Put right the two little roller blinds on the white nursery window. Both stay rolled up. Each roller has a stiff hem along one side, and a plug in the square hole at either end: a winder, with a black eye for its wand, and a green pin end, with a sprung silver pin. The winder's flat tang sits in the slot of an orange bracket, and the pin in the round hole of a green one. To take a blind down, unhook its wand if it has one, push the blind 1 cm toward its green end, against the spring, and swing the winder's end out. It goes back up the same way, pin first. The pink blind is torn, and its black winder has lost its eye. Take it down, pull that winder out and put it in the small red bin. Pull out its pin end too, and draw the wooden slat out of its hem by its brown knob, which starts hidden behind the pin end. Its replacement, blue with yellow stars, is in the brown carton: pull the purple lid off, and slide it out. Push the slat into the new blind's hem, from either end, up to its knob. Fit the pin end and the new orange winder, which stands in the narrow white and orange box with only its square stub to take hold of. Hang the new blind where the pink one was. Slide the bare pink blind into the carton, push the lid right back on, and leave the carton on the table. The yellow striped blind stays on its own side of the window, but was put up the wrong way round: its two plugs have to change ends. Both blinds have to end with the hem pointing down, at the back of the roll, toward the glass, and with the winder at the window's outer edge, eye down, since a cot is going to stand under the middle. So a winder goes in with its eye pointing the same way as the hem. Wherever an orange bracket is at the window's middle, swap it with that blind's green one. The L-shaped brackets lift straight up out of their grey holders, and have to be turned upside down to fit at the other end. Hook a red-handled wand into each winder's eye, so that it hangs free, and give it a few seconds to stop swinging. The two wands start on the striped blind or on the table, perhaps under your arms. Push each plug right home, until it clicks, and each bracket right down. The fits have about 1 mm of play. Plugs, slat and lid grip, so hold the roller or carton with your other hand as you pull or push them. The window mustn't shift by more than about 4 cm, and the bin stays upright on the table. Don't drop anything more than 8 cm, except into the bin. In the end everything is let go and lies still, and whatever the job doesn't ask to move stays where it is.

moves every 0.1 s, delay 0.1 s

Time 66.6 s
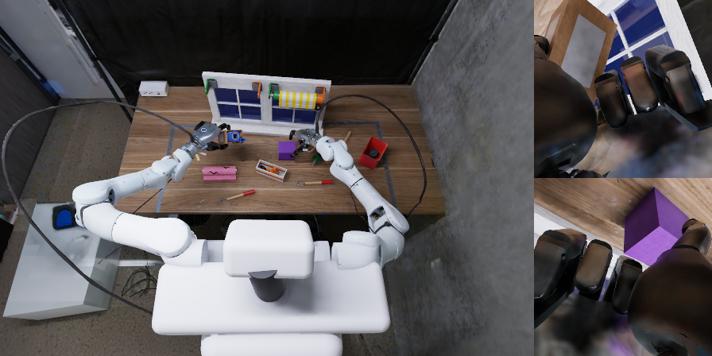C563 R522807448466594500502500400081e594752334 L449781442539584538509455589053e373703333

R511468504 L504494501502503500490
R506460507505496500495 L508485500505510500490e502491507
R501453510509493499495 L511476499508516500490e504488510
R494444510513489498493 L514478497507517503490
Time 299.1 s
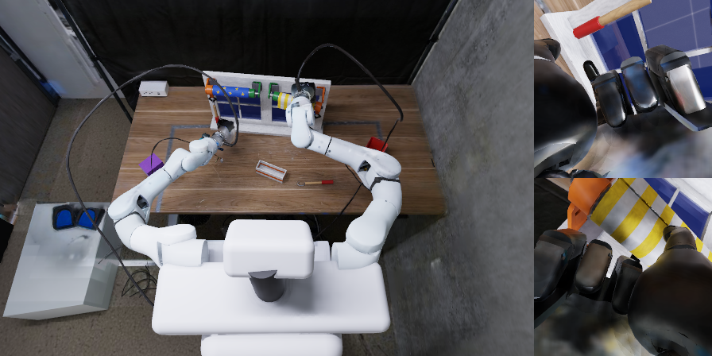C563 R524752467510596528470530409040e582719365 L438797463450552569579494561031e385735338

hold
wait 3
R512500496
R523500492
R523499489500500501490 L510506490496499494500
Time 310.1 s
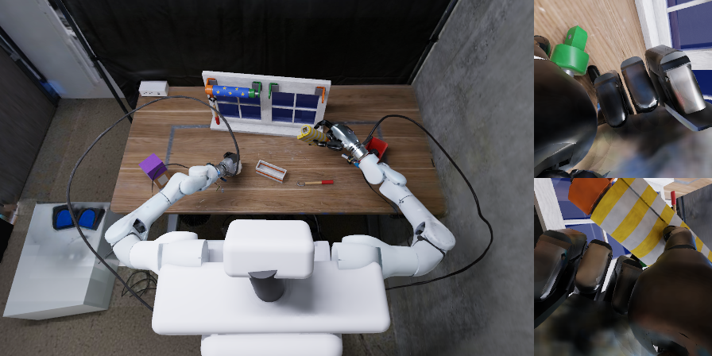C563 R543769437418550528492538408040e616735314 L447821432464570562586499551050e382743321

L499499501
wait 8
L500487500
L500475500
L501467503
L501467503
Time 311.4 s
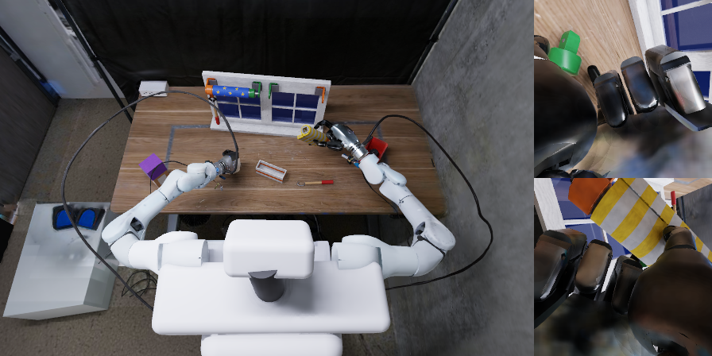C563 R543769437418550528492538408040e616735314 L446817431464571561586499552051e381742321

R492501498499497500490 L504461501501501498500
R484501496499495500490 L507453501501501496500
R478499495499494499490 L517447498502504491500
R476499494498493498490 L525446493502506488500
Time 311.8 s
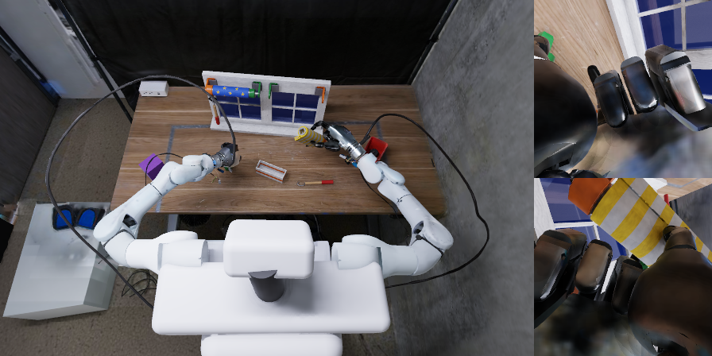C563 R539770436417551523496536407040e615736315 L449799431469573561586495550051e377735322

R476498494499493499490 L529449488502508487500
R477498495499494499490e494508507 L532451486503509486500
R479499494499494498490 L533454485503509486500
R481497495500494498490 L533455483502509486500e498501491
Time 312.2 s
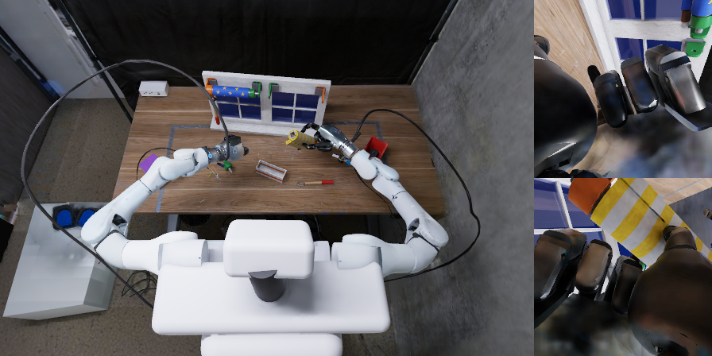C563 R530770434417553515505534406040e614738318 L460781426488576564588478542051e373728319

R481496495500494499490 L533455481502510486500e500506491
R480498494499494499490 L533454481503510485500
R481499493499493498490 L532455481504510485500
R480498493500493497490 L533457480504510485500
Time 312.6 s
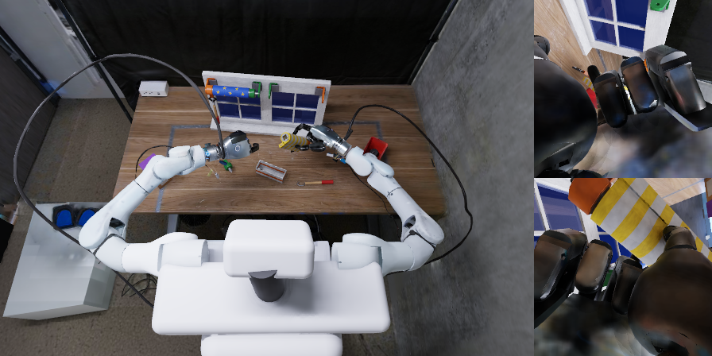C563 R521770431417556506515533407040e612739321 L475761418517573566586456526051e373728317

R477497491500492497490 L538462483503511486500e510522506
R473497488499491496490 L543467487503512486500e517530515
R479496491500493498490 L535489501502508491500
R488496496500496499490 L525511512501504497500
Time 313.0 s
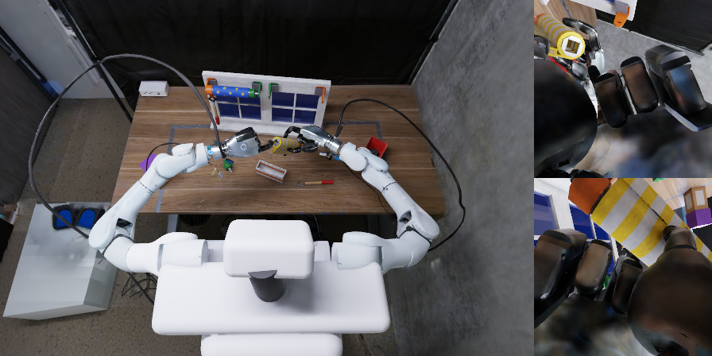C563 R513769427420560496527531409040e610740325 L490746412541564565579439511051e377735319

R496500499 L514514508
L506505501
hold
L501501499
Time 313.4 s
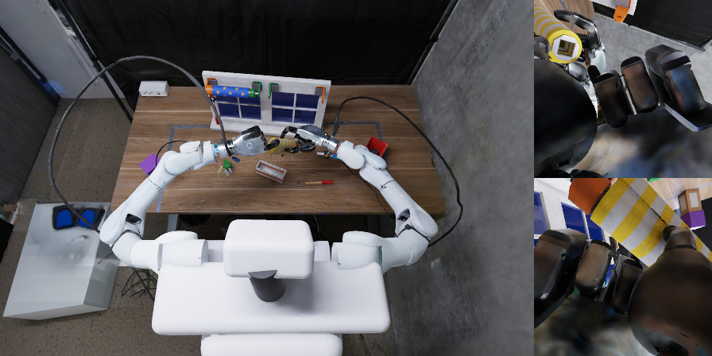C563 R511769426421560494530530410040e609740327 L495749414543563564578438509051e381739324

L501501499
L501501499
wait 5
L504505504
L507509508
L508511511
L508511512499500501500
L506510510
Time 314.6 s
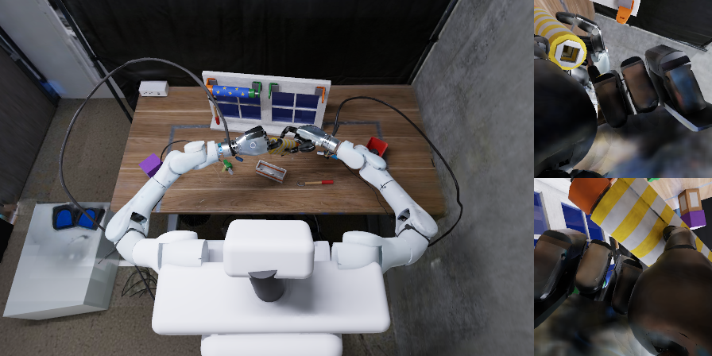C563 R511769426421560494530530409040e609740327 L498752417543563564578438509051e383742326

L504509509
L503507506
L502505504
L501503502500499500487
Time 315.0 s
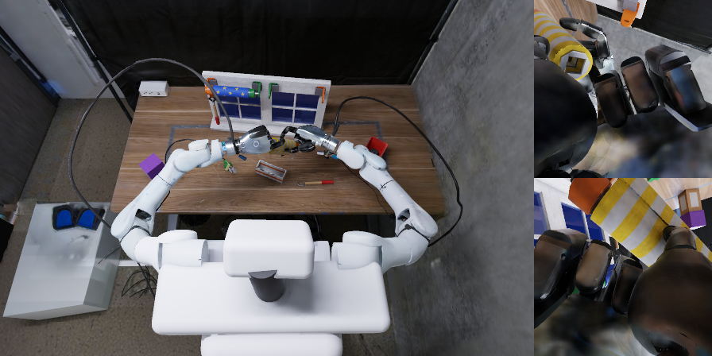C563 R511769426421560494530530409040e609740327 L500756420543564564578438509051e386744329

L501502500500499500487
L500501499500500500470
L500500499500500500476
L500500499500500500477
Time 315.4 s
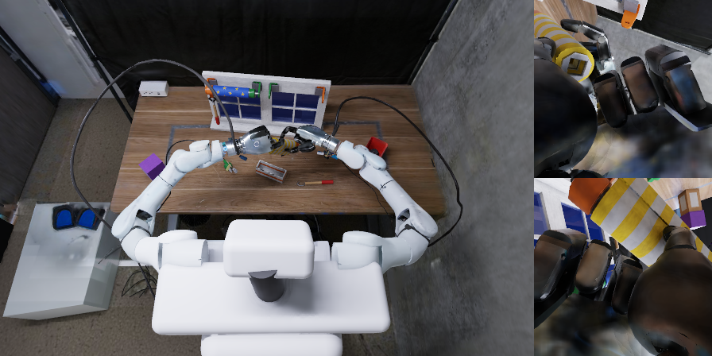C563 R511769426421560494530530409040e609740327 L500756420543564564578438510040e386744329

L500500499500500500477
L500500499500500500477
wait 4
R500500500501500500514
hold
hold
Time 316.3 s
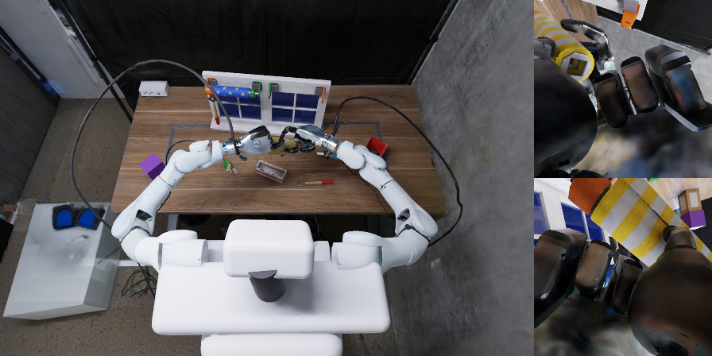C563 R510768427420560494530531410043e609740327 L500756420543564564578438510040e386744329

R500501499500500500491
R500501499500500500490
hold
hold
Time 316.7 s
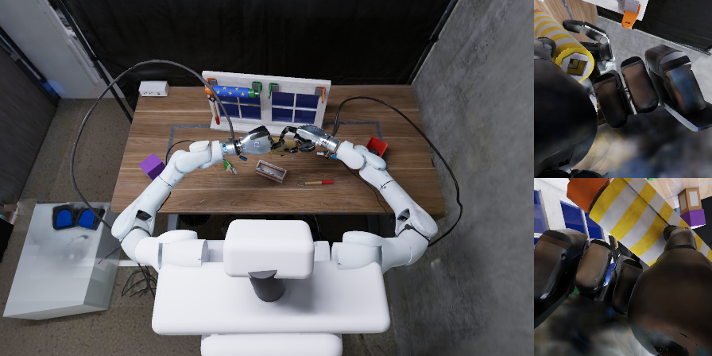C563 R510768426420560494530531410041e609740327 L500757420542564564578438510040e386744329

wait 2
R502502501500500500514
R503503501500500500514
R510494500499500499507
R516484499
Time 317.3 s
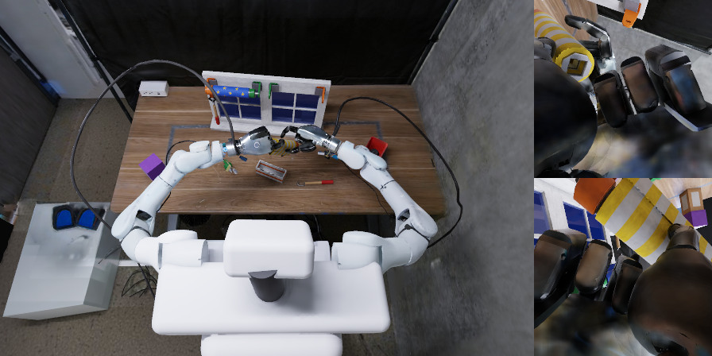C563 R511769427420560495529531409050e609740327 L500757419543564564578438509040e386744329

R522478502
R522479501
R525485500500499501500 L506497492496501496490
R527491499498500501500 L512494482492502491490
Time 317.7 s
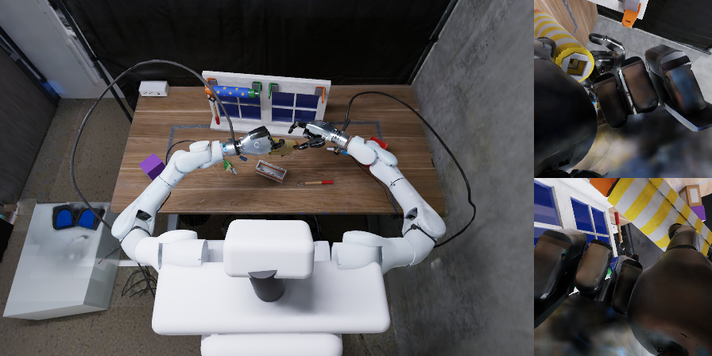C563 R520761427420560494529530409051e613735325 L501756419544564563577438510040e386745328

R527494498496500503500 L517492473489502486490
R525494495495500505500 L519489468486501483490
R520496494494501507500 L517486468484501481490
R514496493493501510500 L515485471482501481490
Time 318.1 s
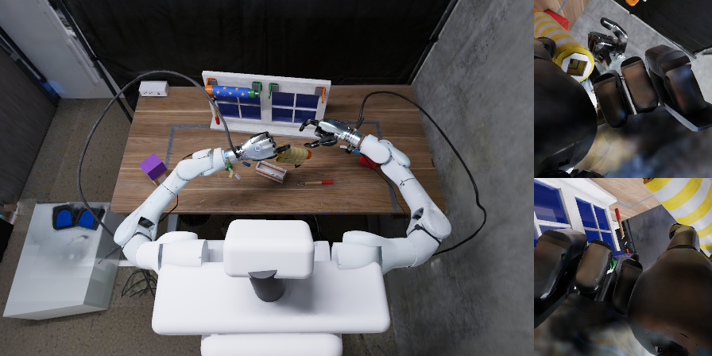C563 R531757426417555492527527408051e615732324 L508752408559564550563425521040e388749323

R506496492492501513500 L511484478481500480490
R501498493491502514500 L508483481480500480490
R495501492490502516500 L503485487479499480490
R492501492489502518500 L501485491478499480490
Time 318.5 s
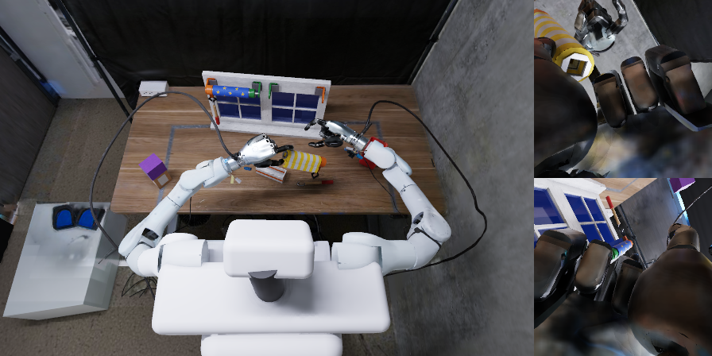C563 R533754425407536490519521404051e614735321 L512744399577555532540419544040e390755315

R491503492487503519500 L497488497477498480490
R492504493486504520500 L495490500477498480490
R491506493486504520500 L492495504476498480490
R492508493485504521500 L490498506476498480490
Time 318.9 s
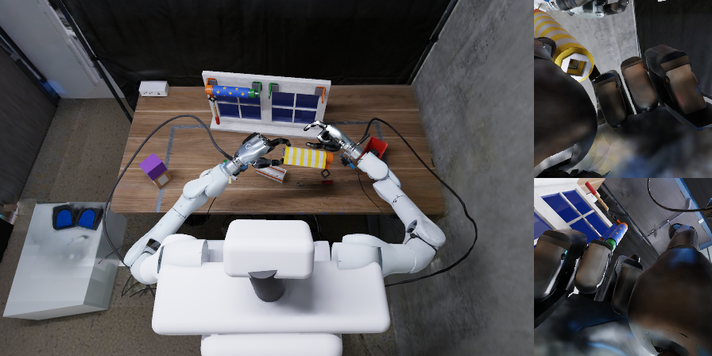C563 R531754424401507492509508401051e612741317 L510738398591538517516431570040e394760308

R494511493484504521500 L487503509476497480490
R494514493484504520500 L486506510476497480490
R495516493483504520500 L485512512475497481490
R496516493483504520500 L484515513475498481490
